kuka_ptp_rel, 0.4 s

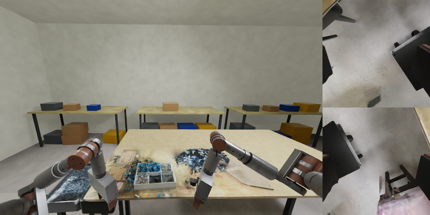R joints -21 60 38 -97 78 103 8, 538 -175 117, 0 24 -97, 88 -45 -11, 72. L joints -141 -72 142 -121 -60 122 -57, 521 240 120, 6 -5 -100, -56 -83 0, 72. Torso joints 515. Base. Camera 126 -2 634, 98 0 -21, 0 -100 1

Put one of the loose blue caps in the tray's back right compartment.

SET_base({forward 19.7, left -3.4, turn_left 0.00})
